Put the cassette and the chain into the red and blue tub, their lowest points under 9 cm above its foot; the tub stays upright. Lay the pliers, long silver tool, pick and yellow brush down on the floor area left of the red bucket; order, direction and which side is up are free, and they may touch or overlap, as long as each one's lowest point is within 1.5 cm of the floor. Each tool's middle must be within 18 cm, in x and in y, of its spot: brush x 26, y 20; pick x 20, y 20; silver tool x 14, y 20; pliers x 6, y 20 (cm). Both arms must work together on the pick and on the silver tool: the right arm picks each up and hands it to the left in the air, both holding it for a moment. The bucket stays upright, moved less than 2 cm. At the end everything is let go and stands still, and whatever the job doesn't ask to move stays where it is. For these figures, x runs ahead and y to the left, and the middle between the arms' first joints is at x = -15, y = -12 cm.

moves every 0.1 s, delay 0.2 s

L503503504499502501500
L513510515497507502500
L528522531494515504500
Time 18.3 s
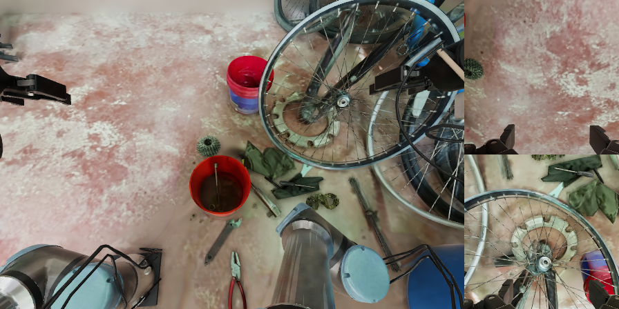C564 R592585334498588547400500497088 L404587324496589544400498494087

L548537549491524507500
L568555565488534509500
L587574574485542511500
L572563560488535509500
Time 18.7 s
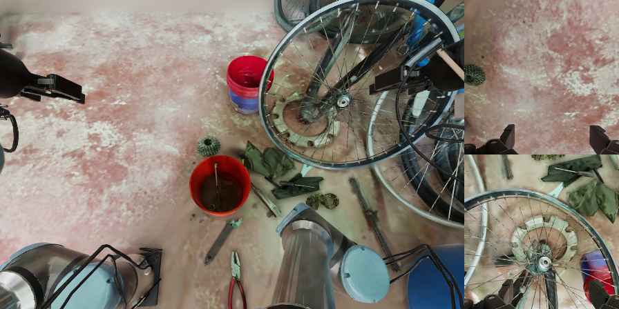C564 R592585334498588547400500497088 L412593332498592540401494508087

L584578559486540509500
L594593556485544510500
L577577542488536507500
L588593539486541508500
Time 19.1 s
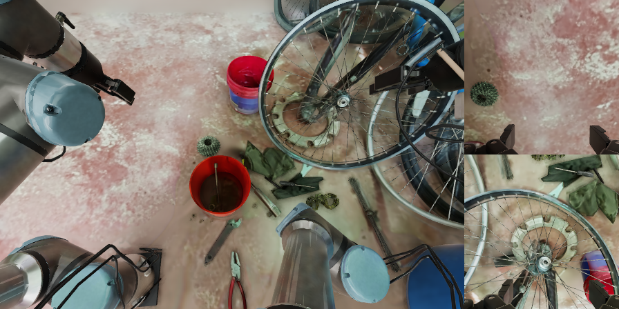C564 R592585334498588547400500497088 L431611348501596528409489541087

L594605532486544508500
L576586523488535506500
L580596517488538506500
L578600509488538506500
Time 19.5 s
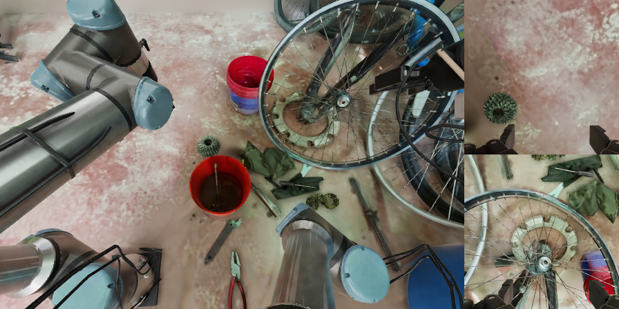C564 R592585334498588547400500497088 L452634358502599516430490570087

L561579505490529504500
L559580500490529504500
L550572496491525503500
L541559495493521502500
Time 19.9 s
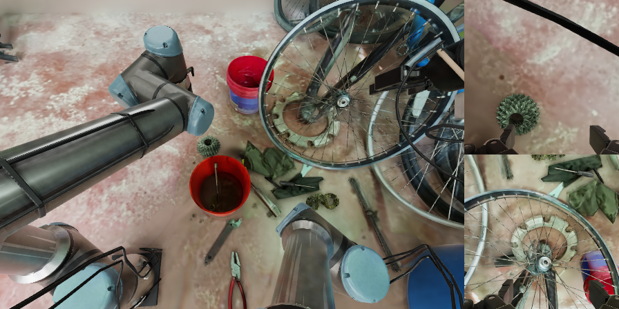C564 R592585334498588547400500497088 L469655360501600506452495588087

L528542496495515502500
L518526497497509501500
L510514499499505500500
L505507500
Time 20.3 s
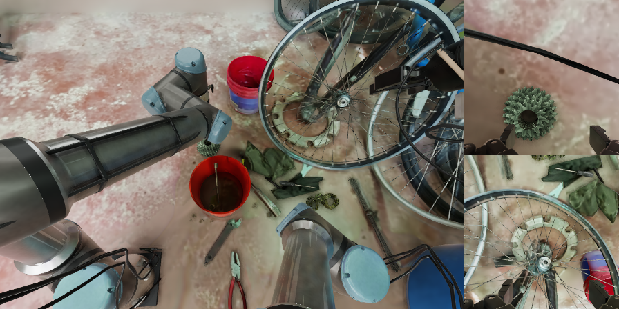C564 R592585334498588547400500497088 L478668359500600500467500594087

L503503500
L501502500
L501501499
hold
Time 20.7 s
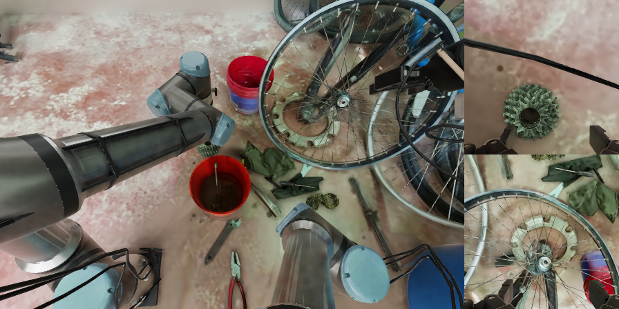C564 R592585334498588547400500497088 L479670359500600500469500595087

hold
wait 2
L499502500500500500462
L499505500500500500462
L499511501500500500462
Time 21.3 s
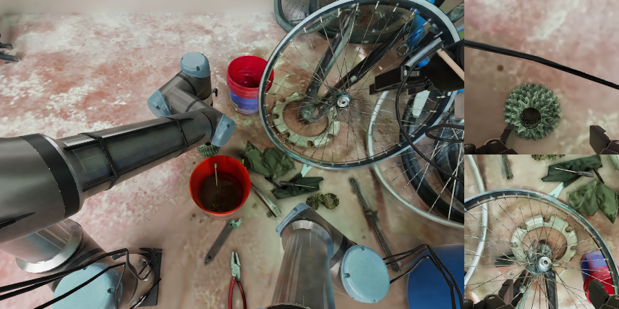C564 R592585334498588547400500497088 L479670359500600500469500595087

L498517501
L498521501500500500476
L498523501500500500492
L498522501
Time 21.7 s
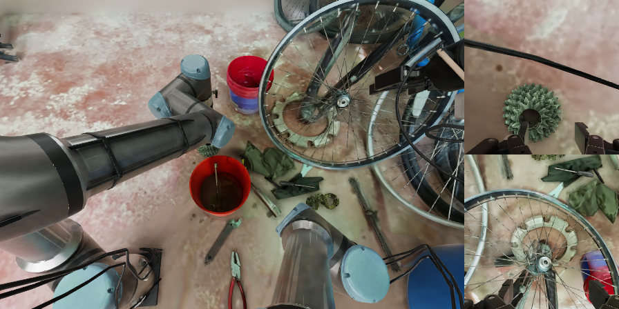C564 R592585334498588547400500497088 L479673359500600500469500595049

L498520501
L499519501
L499517501
L499517500
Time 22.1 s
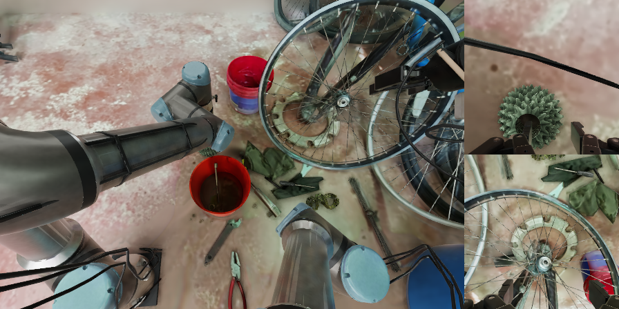C564 R592585334498588547400500497088 L479678359500600500469500595050

L499516500
L499516500
L499516500
L499514501
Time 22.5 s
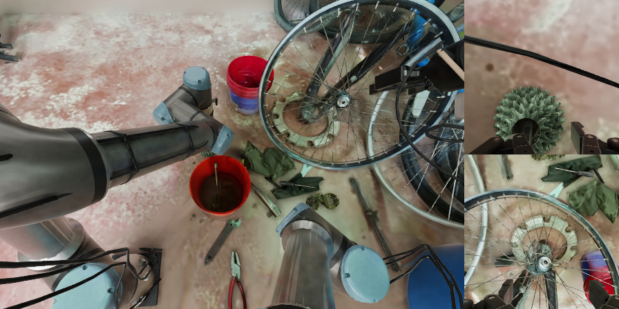C564 R592585334498588547400500497088 L479682359500600500469500595050

L499512501
L499508501
L499505501
L499503500
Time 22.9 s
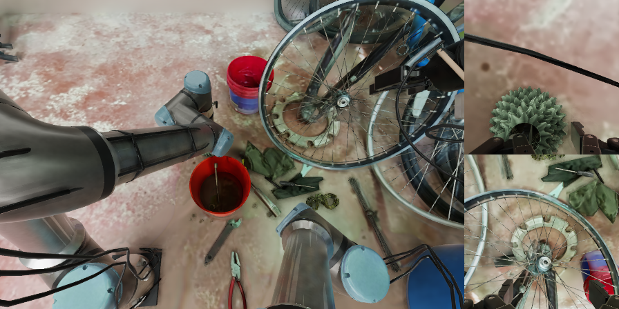C564 R592585334498588547400500497088 L479685359500600500469500595050

hold
L499501500500499500460
L499500500500499500460
L499499500500500500460
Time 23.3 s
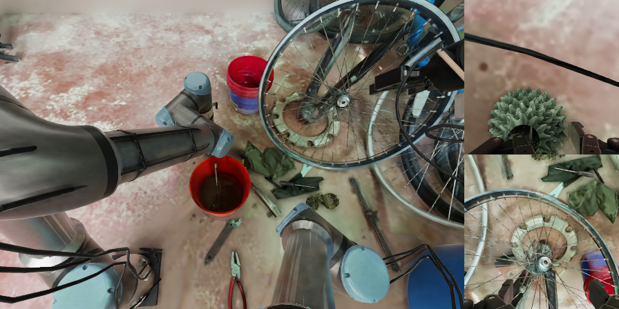C564 R592585334498588547400500497088 L479686359500600500469500595050

L500499500
L500499500500500500464
L500499500500500501465
L500496500500500501465
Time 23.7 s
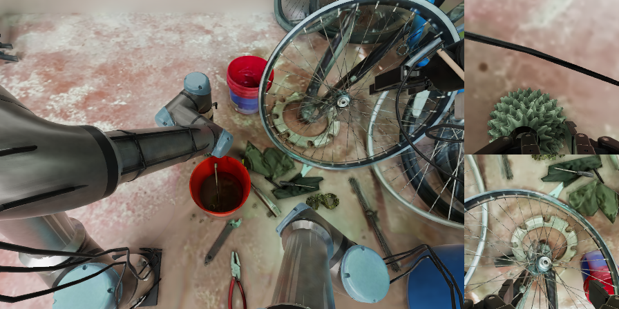C564 R592585334498588547400500497088 L478686359500600500469500595035

L500493500500500501465
L500487500
L501481501
L502483501
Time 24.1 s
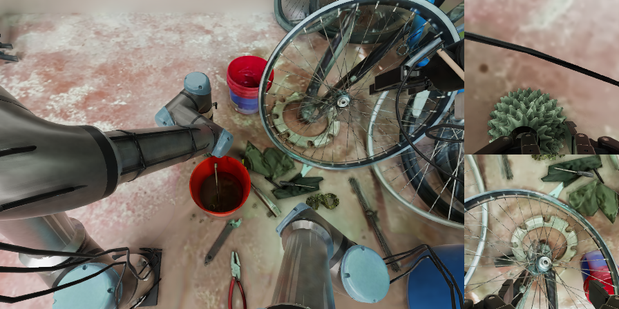C564 R592585334498588547400500497088 L478685359499600500469500595035

L502480501
L502479501
L502482501
L502480501
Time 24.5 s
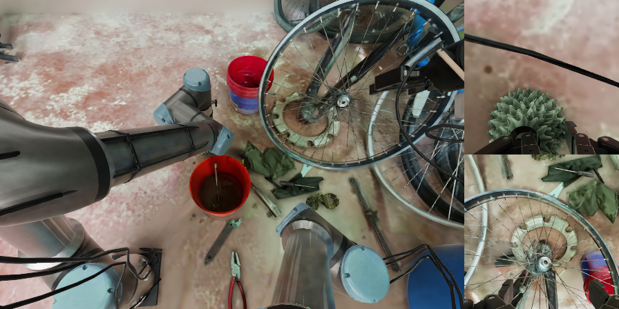C564 R592585334498588547400500497088 L478681359499600500469500595035

L502479501
L502482501
L502480501
L502479501
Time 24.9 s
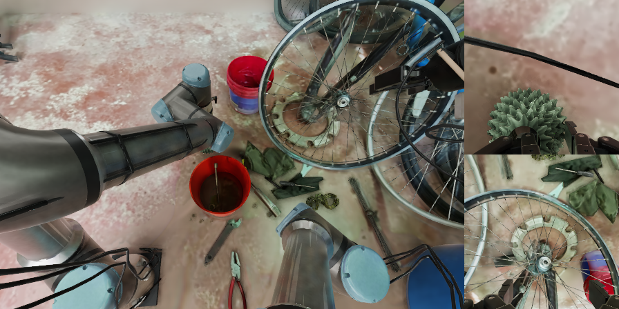C564 R592585334498588547400500497088 L478677359499600500469500595035

L502482501
L502480501
L502479501
L502482501
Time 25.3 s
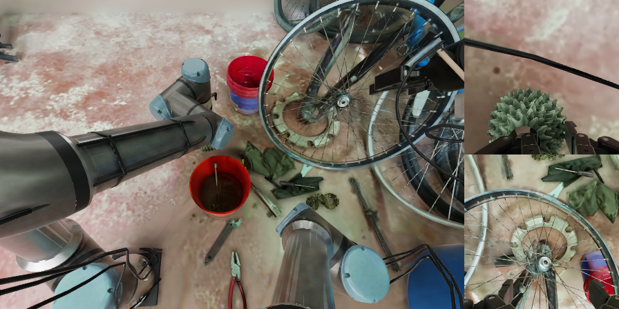C564 R592585334498588547400500497088 L478673359499600500469500595035

L502480501
L502478501
L502482501
L502480501
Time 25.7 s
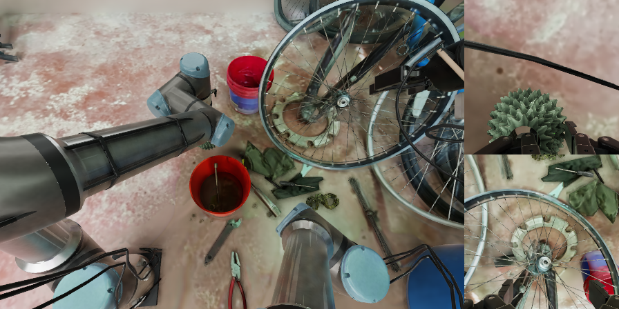C564 R592585334498588547400500497088 L478669359499600500469500595035

L502479501
L502482501
L502480501
L502479501
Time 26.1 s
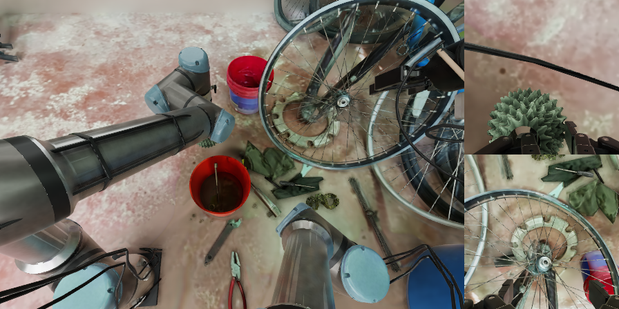C564 R592585334498588547400500497088 L478665359499600500469500595035

L502482501
L502480500
L502478500
L502482500
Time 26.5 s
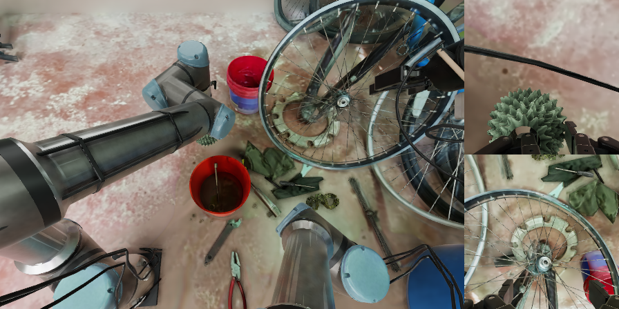C564 R592585334498588547400500497088 L478661359499600500469500595035

L502480501
L502479501
L502482501
L501480501
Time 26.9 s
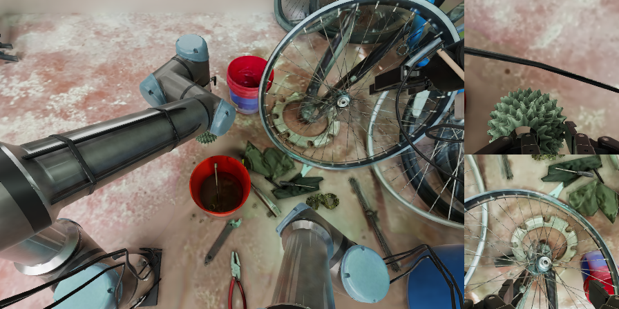C564 R592585334498588547400500497088 L478657359499600500469500595035

L501478500
L501482500
L501480500
L501479501
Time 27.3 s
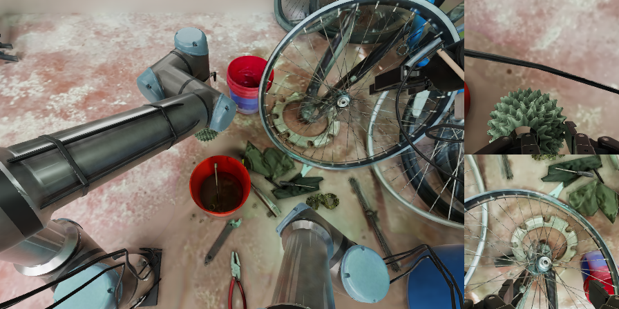C564 R592585334498588547400500497088 L478653359499600500469500595035

L502482501
L502480501
L501478501
L501482500
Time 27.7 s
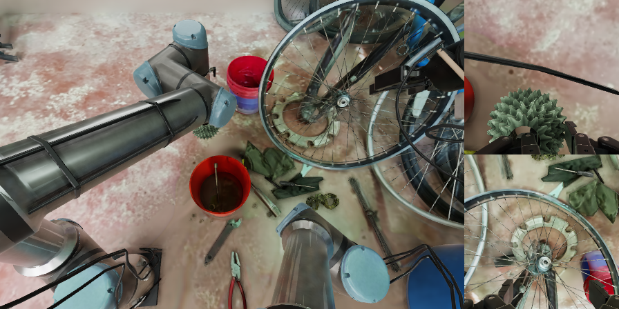C564 R592585334498588547400500497088 L478649359499600500469500595035

L501483500
L501485500
L501488500
L501491501
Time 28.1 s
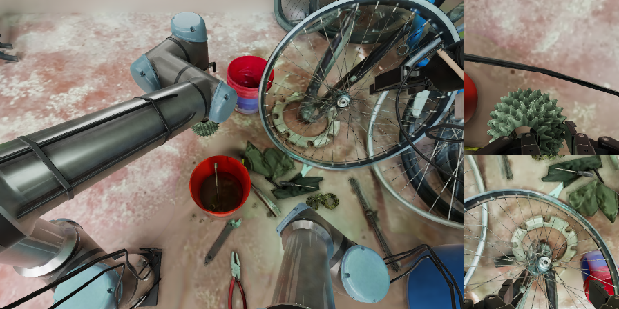C564 R592585334498588547400500497088 L478646359499600500469500595035

L502493501
L502495501
L501496501
L501496500
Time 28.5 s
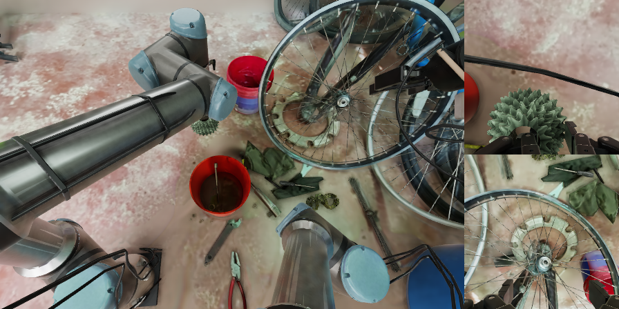C564 R592585334498588547400500497088 L478644359499600500469500595035

L501497500
L501498500
hold
hold
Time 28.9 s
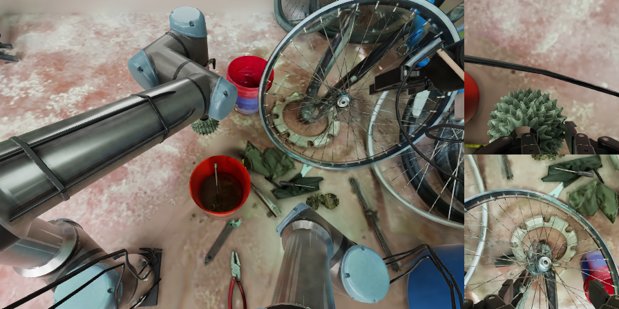C564 R592585334498588547400500497088 L478643359499600500469500595035

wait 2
L502499504
L509495513501502500490
L519489528502505500490
L531484545503508501490
L543479561504512501490
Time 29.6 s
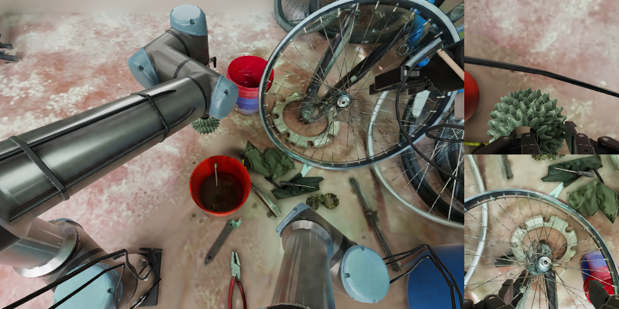C564 R592585334498588547400500497088 L480642361500600501470499595035

L553475575505514502490
L560474584505517502490
L564474589506518503490
L566477590506519503490
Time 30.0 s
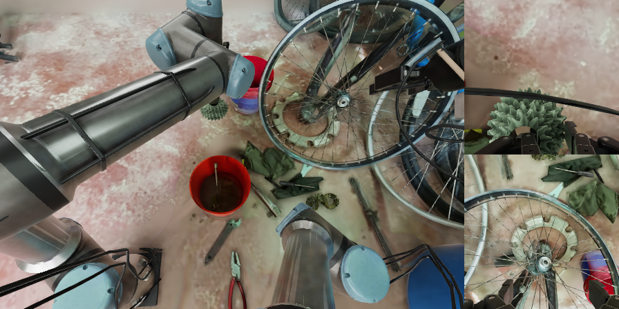C564 R592585334498588547400500497088 L490636376499600505480495598035

L565481587507519504490
L561485580507518504490
L555489571506517504490
L547493560505515504490
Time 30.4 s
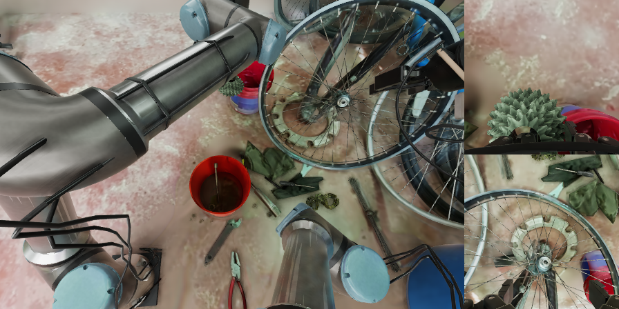C564 R592585334498588547400500497088 L506630398498599511495489599035

L538497548504512503490
L527499535503509502490
L517501522502506501490
L510502512501503501490
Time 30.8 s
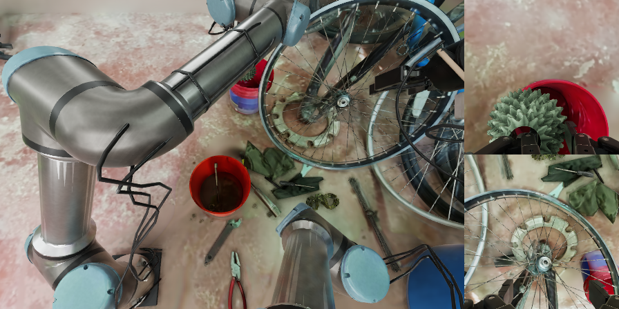C564 R592585334498588547400500497088 L517628412497599515508485599035

L505502506
L502503503
L501503501
L500503501
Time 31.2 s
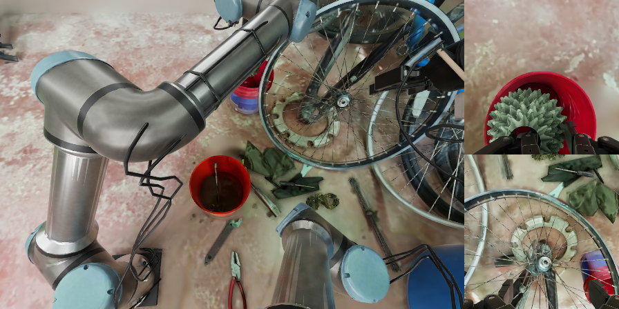C564 R592585334498588547400500497088 L519628415496599516510484598035

L500502500
hold
hold
hold
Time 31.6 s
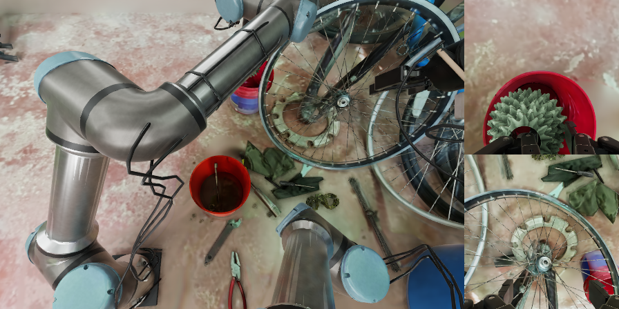C564 R592585334498588547400500497088 L519628415496599516510484598035

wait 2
L500503501
L500506502501499499490
L500511503501498499490
L501516505501496499490
L500519505501496499490
L500522504501496499490
L500524504
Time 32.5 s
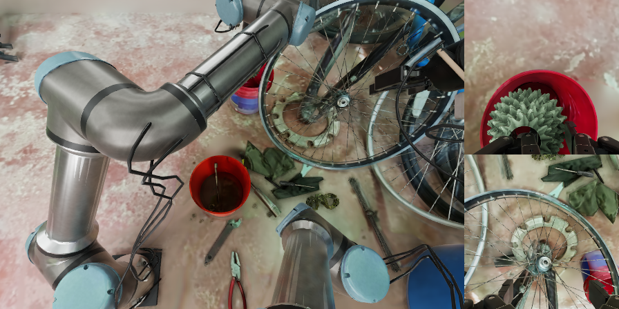C564 R592585334498588547400500497088 L520631416497598517509483598035

L499525503
L499525502
L499526502
L499526502
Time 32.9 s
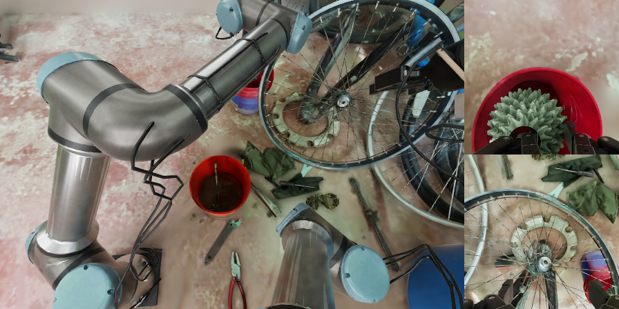C564 R592585334498588547400500497088 L520637416497598517506483598035

L499526502
L499525502
L499525502
L499525502
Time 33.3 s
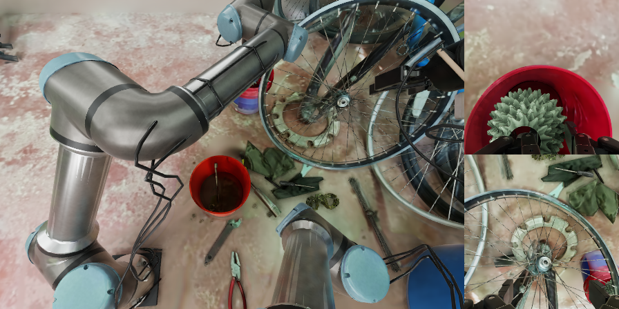C564 R592585334498588547400500497088 L520643417497598517506483598035

L499525502
L499526502
L499526502
L499526502
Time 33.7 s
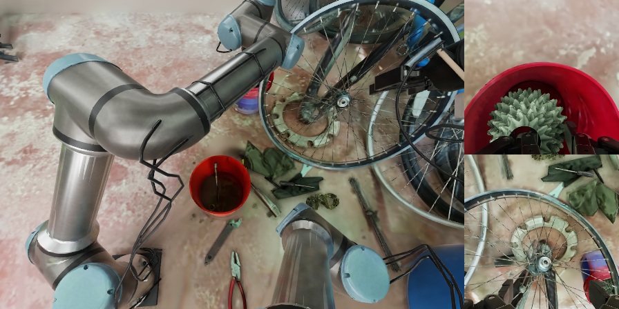C564 R592585334498588547400500497088 L520648417497598517506483598035

L499525502
L499525502
L499525501
L499525501
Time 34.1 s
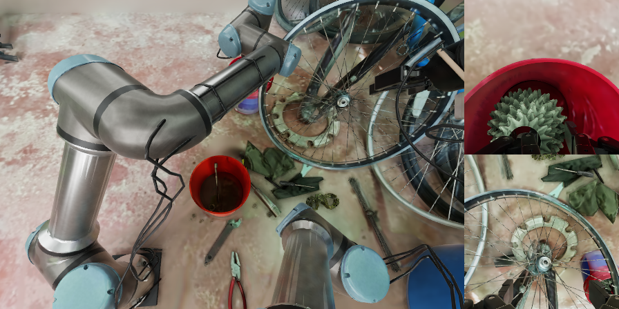C564 R592585334498588547400500497088 L520654417497598517506483598035

L499526501
L499526502
L499526502
L499525502
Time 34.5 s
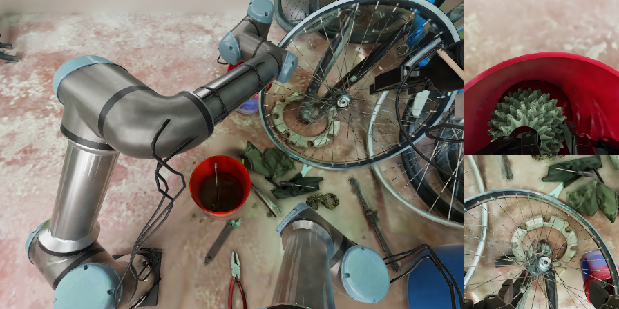C564 R592585334498588547400500497088 L521660417497598517506483598035

L499525502
L499525502
L499525502
L499524502
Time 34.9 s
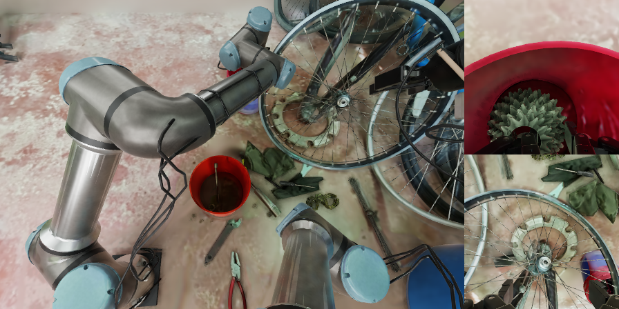C564 R592585334498588547400500497088 L521666418497598517506483598035

L499523501
L499521501
L498519501
L498516501
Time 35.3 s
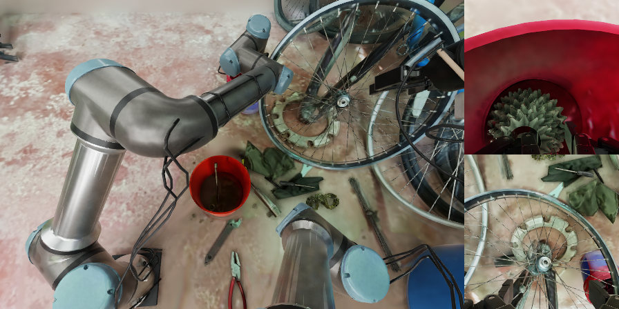C564 R592585334498588547400500497088 L521671418497598517506483598035

L498513501
L498509501
L498506501
L499504501500500500514
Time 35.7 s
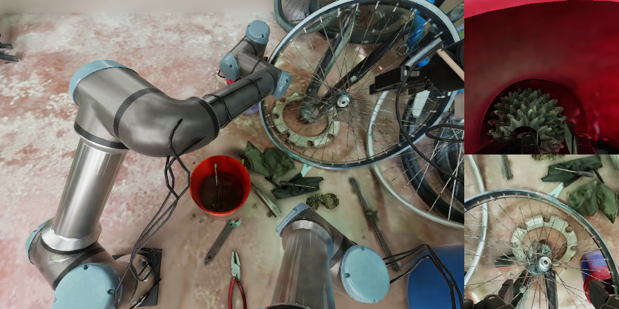C564 R592585334498588547400500497088 L521675418497598517506483598035

L499502501500500500513
L499501500500500500513
L499501500500500500513
L499497500500500500512
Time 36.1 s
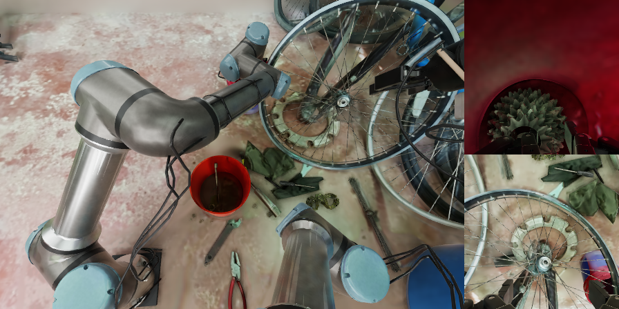C564 R592585334498588547400500497088 L521676418497598518506483598036

L499494499
L500487499
L500482499
L500482499
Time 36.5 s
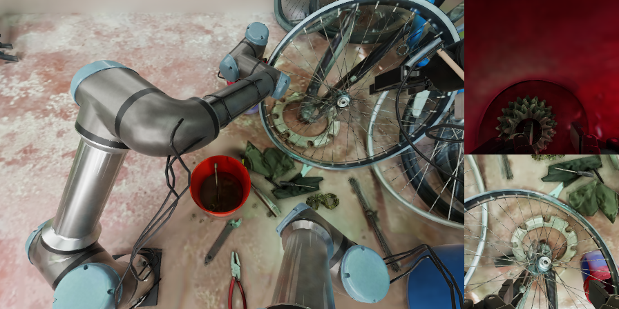C564 R592585334498588547400500497088 L520676418497598517506483598048

L501479500
L501477500
L501480500
L501478500
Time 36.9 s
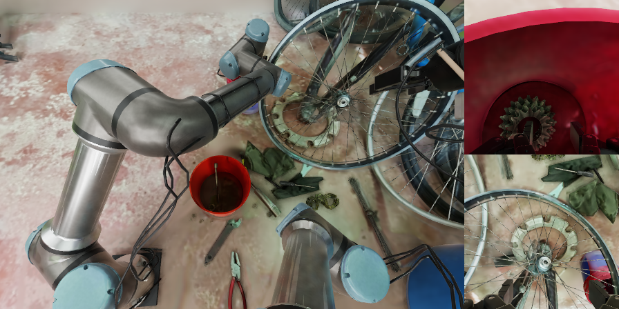C564 R592585334498588547400500497088 L520672418496598517506483598048

L501477499
L500474499
L500473499
L501477499
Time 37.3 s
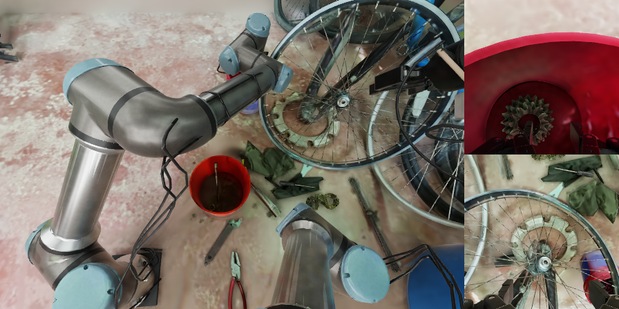C564 R592585334498588547400500497088 L520668418496598517506483598048

L501477499
L501476499
L501480500
L501478499
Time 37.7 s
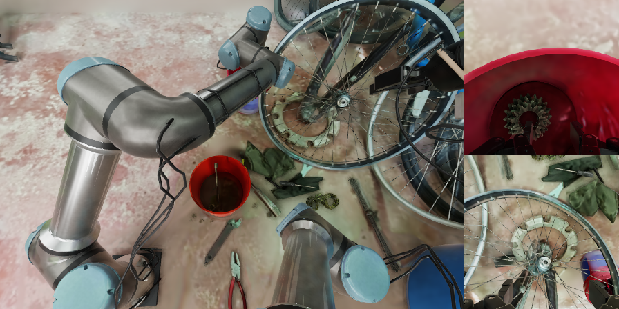C564 R592585334498588547400500497088 L520663418496598517506483598048

L501477499
L501481499
L501479499
L501477499
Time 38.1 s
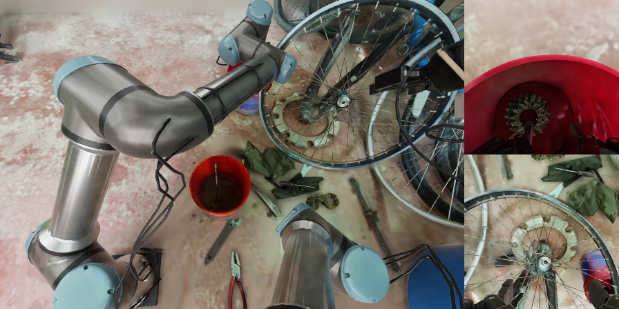C564 R592585334498588547400500497088 L520659417496598517506483598048

L501480499
L501478499
L501477499
L501481499
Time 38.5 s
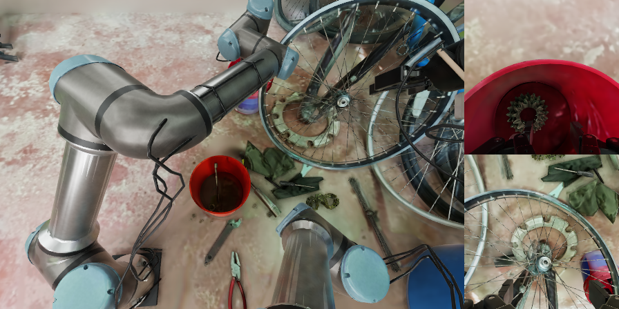C564 R592585334498588547400500497088 L520655417496598517506483598048

L501479499
L501477499
L501480499
L501478499
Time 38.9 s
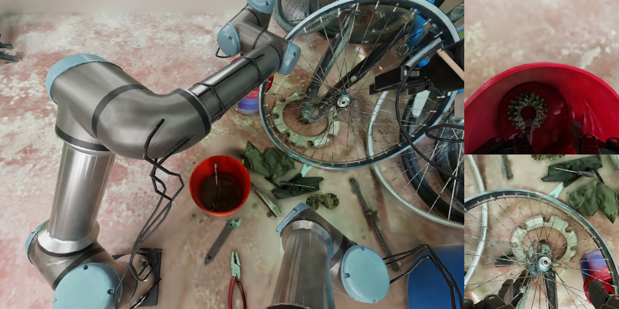C564 R592585334498588547400500497088 L519651417496598517506483598048

L501477499
L501475499
L501473499
L501477499
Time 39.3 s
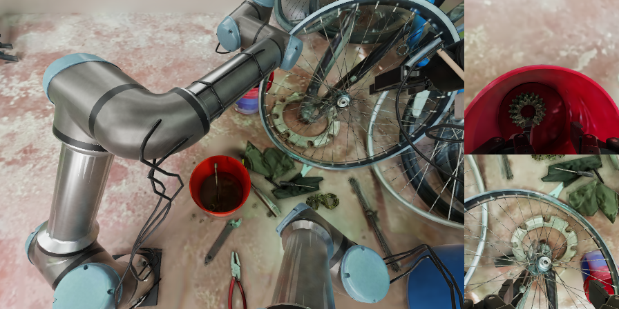C564 R592585334498588547400500497088 L519647417496598517506483598048

L501477499
L501476498
L501480499
L501481499
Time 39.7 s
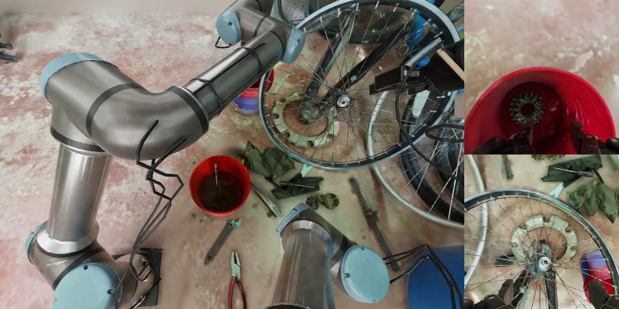C564 R592585334498588547400500497088 L519642417496598517506483598048

L501483499
L501486499
L502489499
L502492499
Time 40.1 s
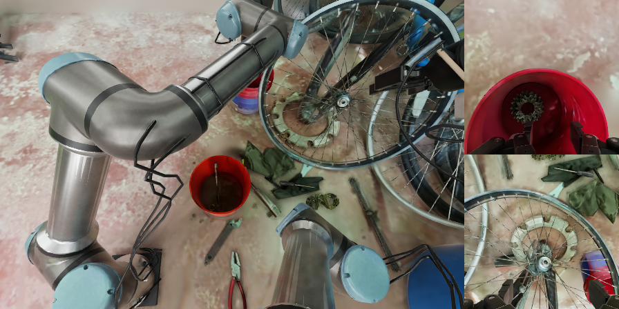C564 R592585334498588547400500497088 L519639417496598517506483598048

L502494499
L502495499
L502495499
L501495499
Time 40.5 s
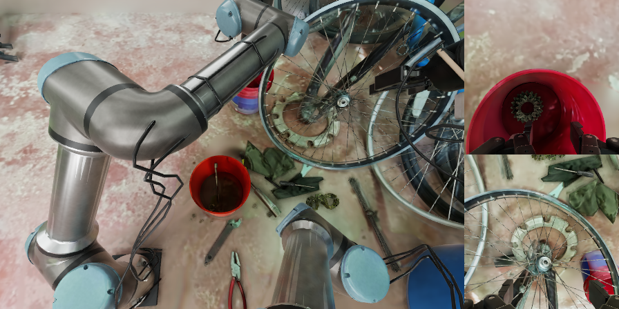C564 R592585334498588547400500497088 L519638417496598517506483598048

L501496499
L500498499
L500499500
hold
